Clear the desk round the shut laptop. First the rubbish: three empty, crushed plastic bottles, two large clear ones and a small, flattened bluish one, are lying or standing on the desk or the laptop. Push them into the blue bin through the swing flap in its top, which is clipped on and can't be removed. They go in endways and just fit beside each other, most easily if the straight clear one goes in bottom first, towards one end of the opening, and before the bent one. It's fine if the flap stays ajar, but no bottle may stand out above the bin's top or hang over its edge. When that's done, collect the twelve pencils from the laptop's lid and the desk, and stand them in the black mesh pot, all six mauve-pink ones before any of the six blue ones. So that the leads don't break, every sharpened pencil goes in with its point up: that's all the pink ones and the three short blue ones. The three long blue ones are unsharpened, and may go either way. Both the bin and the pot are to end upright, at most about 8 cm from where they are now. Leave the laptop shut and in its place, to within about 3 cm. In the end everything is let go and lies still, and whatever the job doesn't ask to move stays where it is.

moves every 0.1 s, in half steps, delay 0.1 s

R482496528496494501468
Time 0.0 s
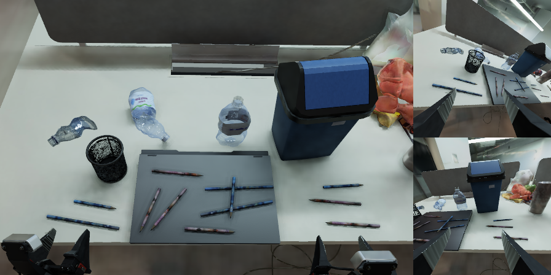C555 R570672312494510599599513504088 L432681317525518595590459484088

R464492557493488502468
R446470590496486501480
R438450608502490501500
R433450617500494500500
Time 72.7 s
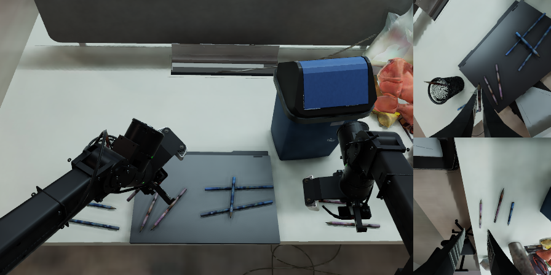C555 R583686333517598499506500600037 L471673351519584551573522435007

L407426570537454453495
L407424570541456455495
L402434570544458456495
L399444574546460457495
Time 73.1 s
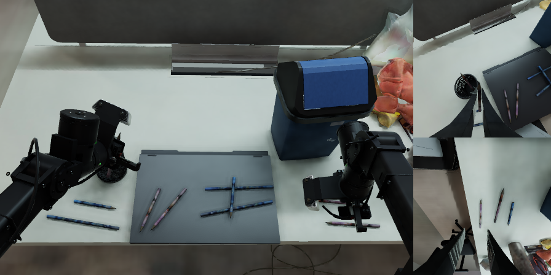C555 R583686333517598499506500600037 L451661362520564574593511465007

L418464561539470465495
L437474548535480472495
L472480526522492484495
L497482514513498492495
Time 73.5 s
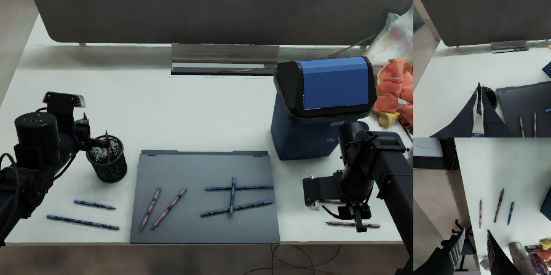C555 R583686333517598499506500600037 L434657372513543590599498487007

L508488507508502496495
L507494504
L507496504
L507494504
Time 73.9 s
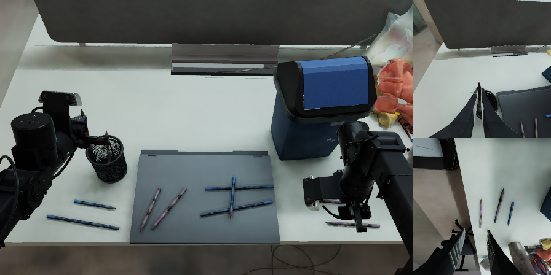C555 R583686333517598499506500600037 L434657373513541590599497487007

L506496502
hold
hold
hold
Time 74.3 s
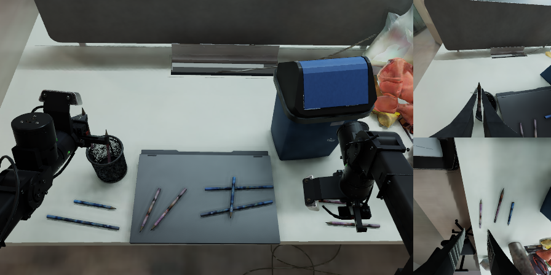C555 R583686333517598499506500600037 L435656373514539591599497486007

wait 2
L499528502
L499554502
L497574501
L497574501
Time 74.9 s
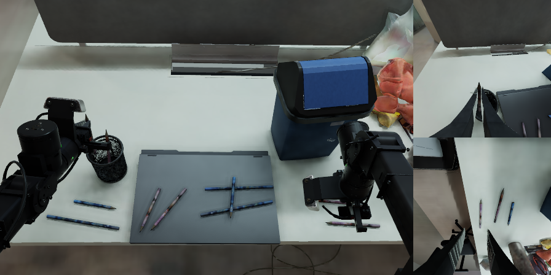C555 R583686333517598499506500600037 L435664373515541590599496486007

L499572504
L499572504
L499558504
L499544504
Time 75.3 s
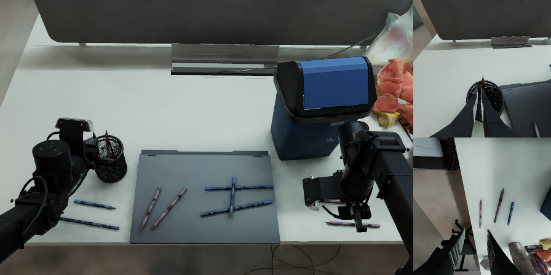C555 R583686333517598499506500600038 L436681372515541590599496485007

L499518504
L497502503
L497494503
hold
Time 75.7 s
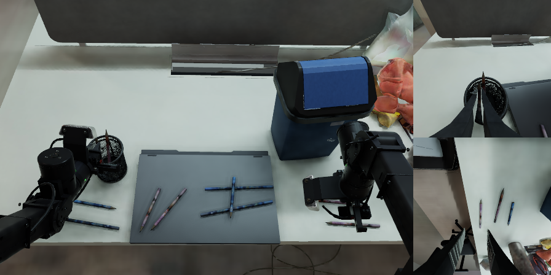C555 R583686333517598499506500600038 L436684373515540591599496485007

hold
hold
L498498499500500500520
L500498500500500500520
L500500500500500500515
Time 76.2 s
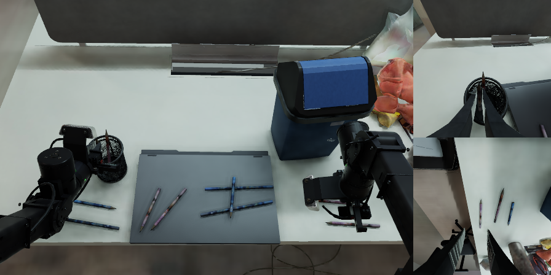C555 R583686333517598499506500600038 L436683373515540591599496485017

hold
hold
hold
hold
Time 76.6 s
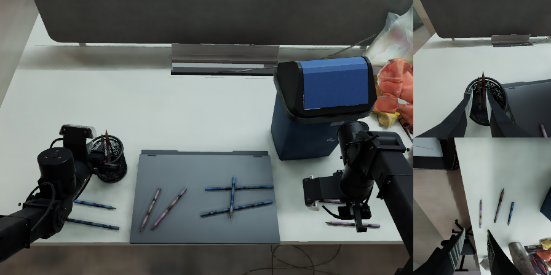C555 R583686333517598499506500600038 L436683373515540591599496485025

L497482478
L495466454
L526464431482508504500
L555476417461518508500
L583510412445526513500
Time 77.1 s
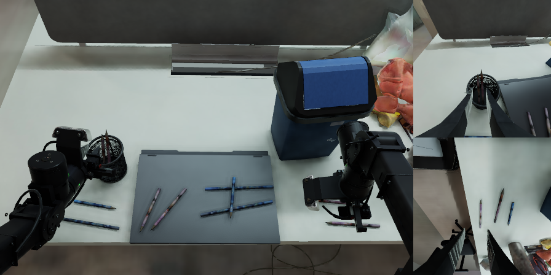C555 R583686333517598499506500600038 L438676364517543588598496483025

L589538412439528517500
L589564412437530523500
L584570414441530524500
L579572415446532528500
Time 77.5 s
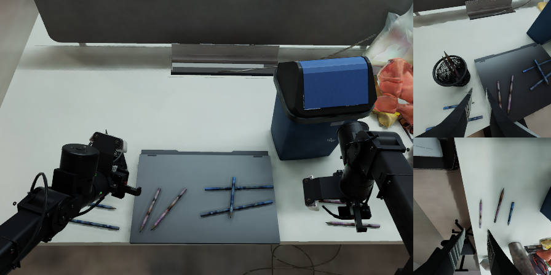C555 R583686333517598499506500600038 L458681348527575560592497462025

L579568417449532531500
L572568425456530531500
L562570430460528531500
L530566455474516521500
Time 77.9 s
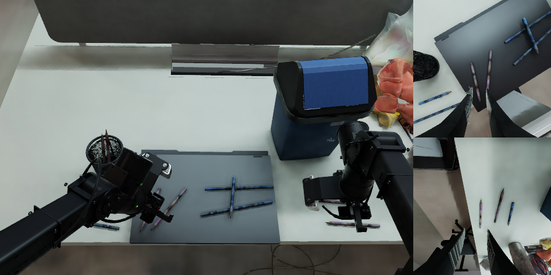C555 R583686333517598499506500600038 L474693335522593531583498444025

L505560479488506511500
L494536494
L496516499
L496504499
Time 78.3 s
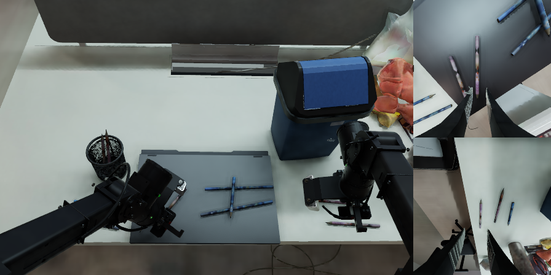C555 R583686333517598499506500600038 L476700332520595525581498442025

L494504498
L494504498
L495504496
L495504496
L495504496
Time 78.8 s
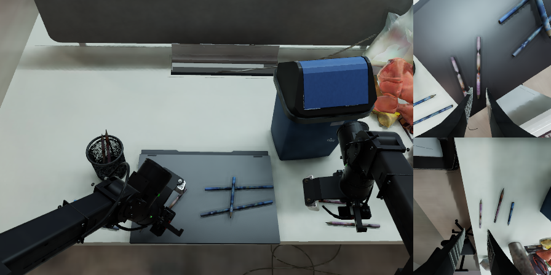C555 R583686333517598499506500600038 L475700333520595526581499442025

L497504497
hold
hold
hold
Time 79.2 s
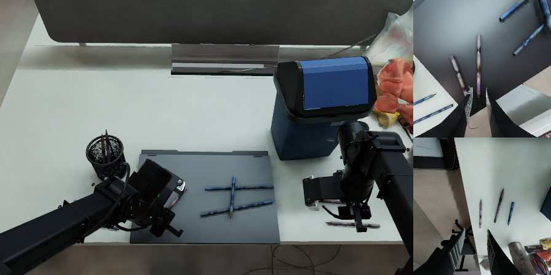C555 R583686333517598499506500600038 L475701332519595525581499442025

hold
L501504503
L503510505
L504512508
L507512511
L507512511
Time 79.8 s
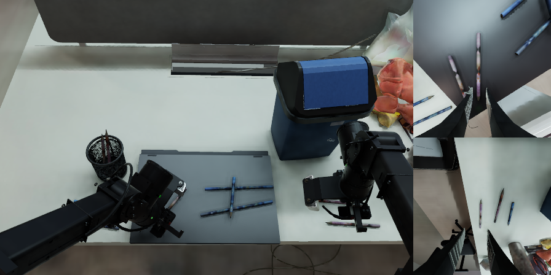C555 R583686333517598499506500600038 L475703333518595524581499442025

L507512511
L507510511
L507512511
L506508508
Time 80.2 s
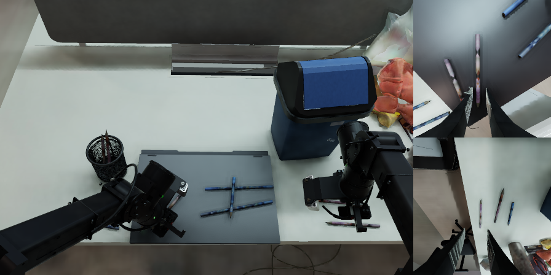C555 R583686333517598499506500600038 L476705334519595525581499441025

L504506506
L501506503
L500500500
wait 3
L500500500500500500475
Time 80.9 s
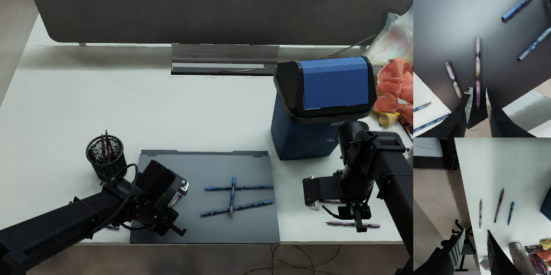C555 R583686333517598499506500600038 L477705335519595525581500441025

L500500500500500500475
L503500499500500500487
L501500498500500500495
L497466501501504503495
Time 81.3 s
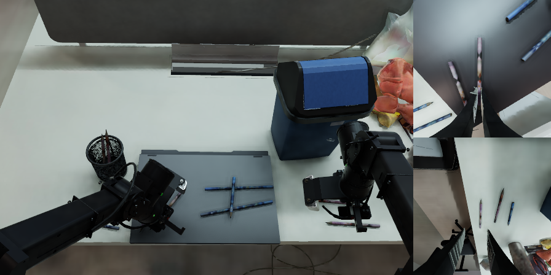C555 R583686333517598499506500600038 L476705335518595526582500442006

L497432503505508504495
L480416523525534521495
L465418541541560535495
L451426551546572551495
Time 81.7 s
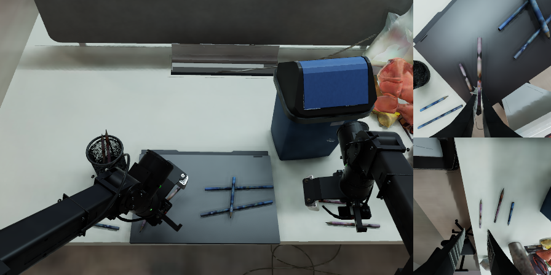C555 R583686333517598499506500600038 L473693338514593533569515429006

L450424553546574558495
L449420557543572565495
L449418557540570570495
L450416559536566575495
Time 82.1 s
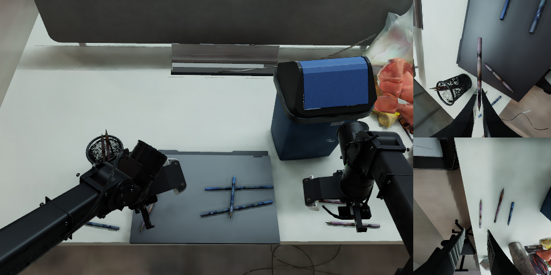C555 R583686333517598499506500600038 L466682346501587550525548416006

L449414559532562580495
L448412560526556585495
L447410558522552590495
L447410558515546594495
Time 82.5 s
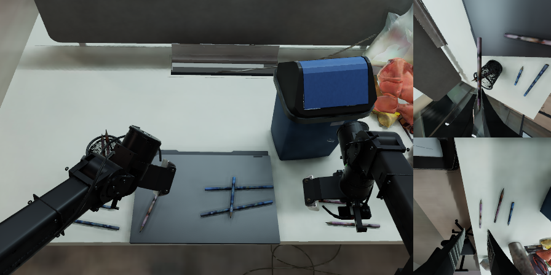C555 R583686333517598499506500600038 L456667358482571568458557429006

L445414557510540596495
L445426557501532597495
L445436555496524600495
L456462544493516582495
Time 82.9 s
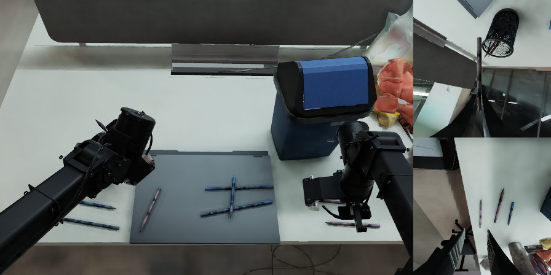C555 R583686333517598499506500600038 L448656367464556575422525443006

L463478534493508563495
L481486519497504535495
L491488508501500515495
L497488501
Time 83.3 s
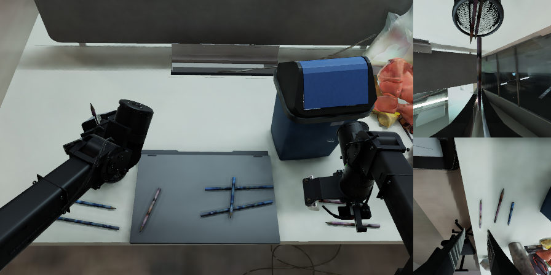C555 R583686333517598499506500600038 L443654373451545575415494448006

L496490501
L497490501
L497490501
L498492499
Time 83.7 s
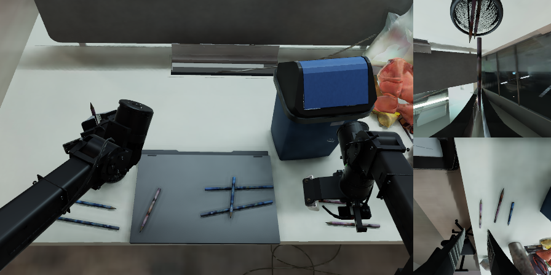C555 R583686333517598499506500600038 L442654373450544575415493447007

L500494500
L500494500
L498496499
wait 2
L500526500
L500556500
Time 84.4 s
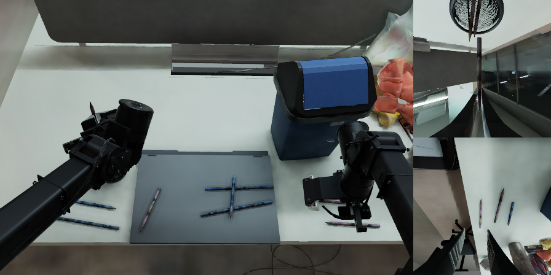C555 R583686333517598499506500600038 L442654373450543575415494447007

L502582501
L501590504
L501594504
L503592505
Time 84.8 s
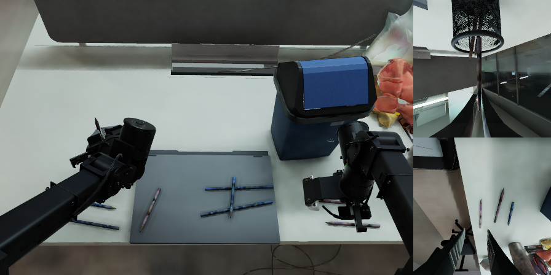C555 R583686333517598499506500600038 L443670372450543575415493447007

L503578505
L503566505
L501536504
L501516503
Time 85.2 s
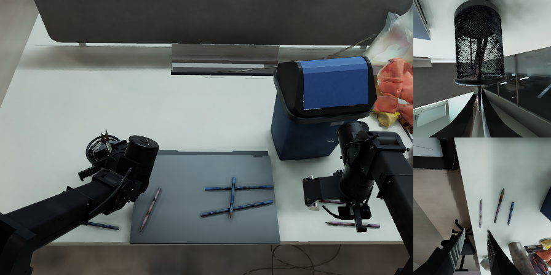C555 R583686333517598499506500600038 L443681373450543575415494447007

L501506503
L502508501
L500508500
L500508500
L500508500
L502506501
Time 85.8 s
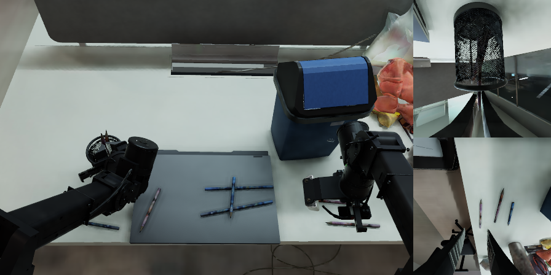C555 R583686333517598499506500600038 L442682373450543575416494447007

hold
hold
hold
hold
L500500500500500500523
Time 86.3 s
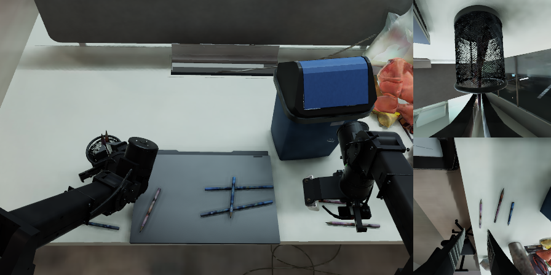C555 R583686333517598499506500600038 L442682373450543575415494447007

L500500500500500500523
L500500500500500500516
hold
hold
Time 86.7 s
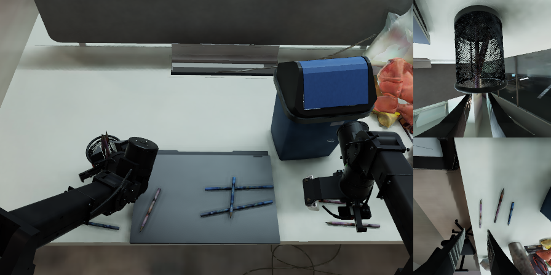C555 R583686333517598499506500600038 L442682373450543575415494447027

hold
hold
L514480477
L527460456498502499500
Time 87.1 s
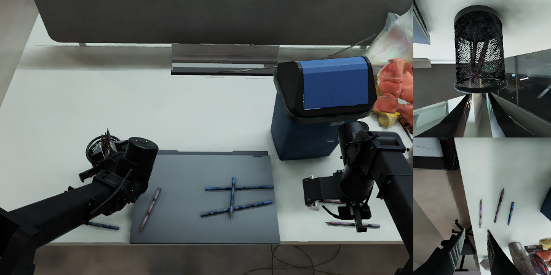C555 R583686333517598499506500600038 L443682372450543575415494447027

L546462427475524500500
L551478412454544499500
L554508402437560498500
L557530399429566497500
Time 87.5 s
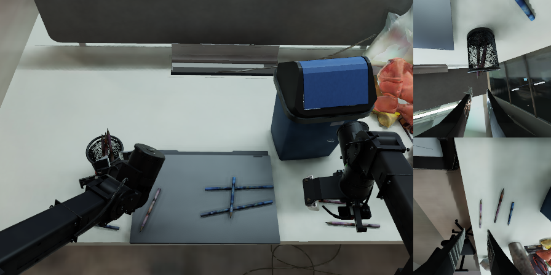C555 R583686333517598499506500600038 L453677358469561573405487471027

L559554395426568494500
L560566391425568491500
L558576397433562486500
L554582404439556481500
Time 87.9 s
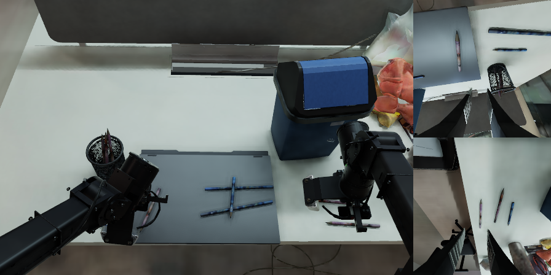C555 R583686333517598499506500600038 L463686341496587549401489512027

L533578439462534487500
L515570469480516495500
L504538493496504499500
L503512499
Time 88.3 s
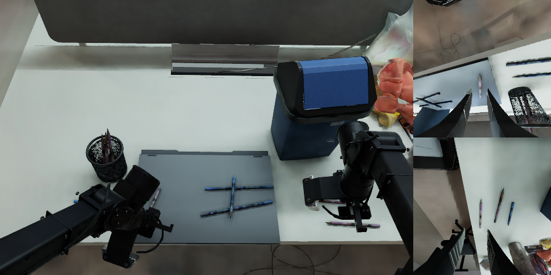C555 R583686333517598499506500600038 L468699331509595529405500532027

hold
hold
L499500496
hold
hold
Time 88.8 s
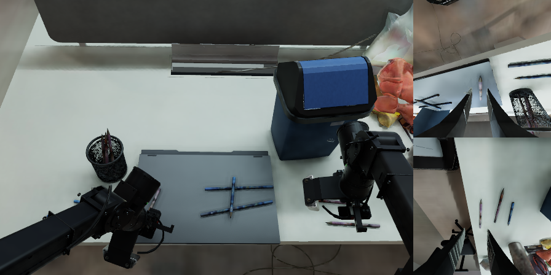C555 R583686333517598499506500600038 L469700331510595529405500532027

L497506495
L497512495
L497514497
L498514499
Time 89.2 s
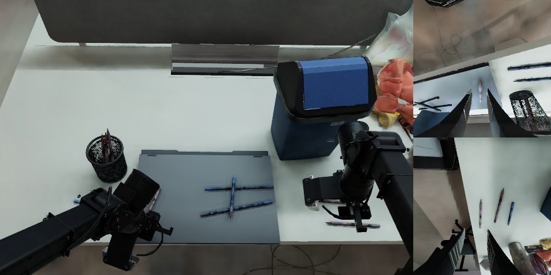C555 R583686333517598499506500600038 L468702330510595528405500533027

L499514497500498500500
L501514498
L498516499
L496518499
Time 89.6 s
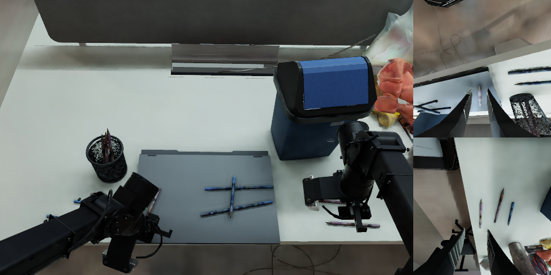C555 R583686333517598499506500600038 L467704329510595528405500533027

L498510499
L500500500
L500500500500500500500
hold
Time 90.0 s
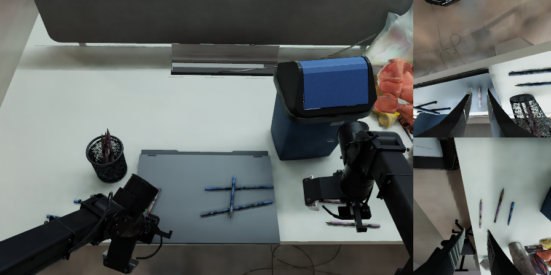C555 R583686333517598499506500600038 L468704330510595529405500532027

hold
L500502500500500500473
L500500500500500500473
L500500500500500500486
L500500500500500500495
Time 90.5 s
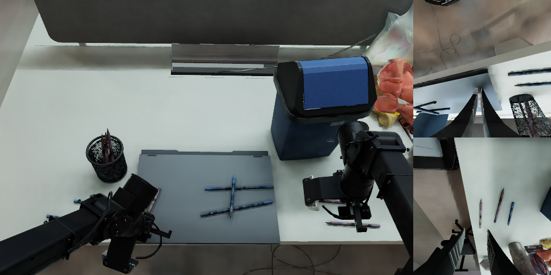C555 R583686333517598499506500600038 L467705330510595529405500532006

L499468502501496498495
L497434501499492496495
L490410518504462482495
L480408529504432470495
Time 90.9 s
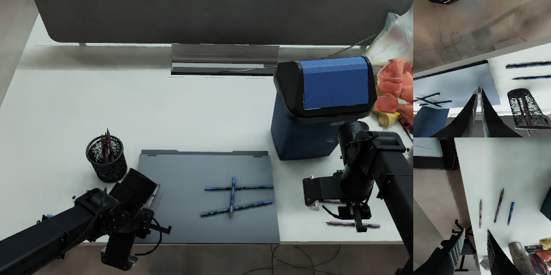C555 R583686333517598499506500600038 L467697331511595530404503528006

L471424535503414459495
L473436537505410455495
L475450538504410451495
L477452543505410447495
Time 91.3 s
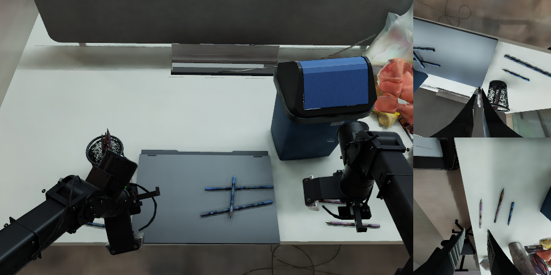C555 R583686333517598499506500600038 L461683338515590541408528472006

L478450545507412443495
L480450546507414441495
L480448548508416439495
L480448548508418437495
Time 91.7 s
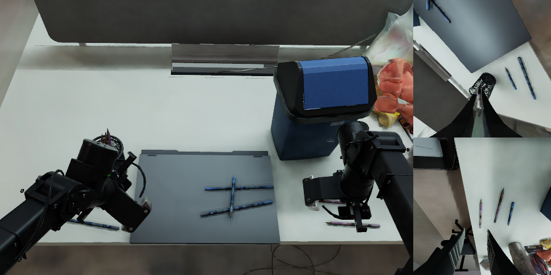C555 R583686333517598499506500600038 L456676345518584552443552436006

L477446549508420433495
L477444549509422431495
L477442549510424427495
L477442549510424425495
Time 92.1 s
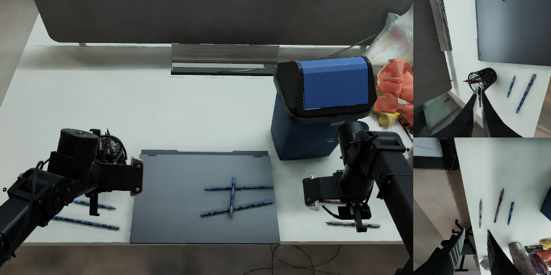C555 R583686333517598499506500600038 L450669352519575564503564424007

L479440550511428424495
L477440549512430422495
L475440549512434420495
L474442550513436418495
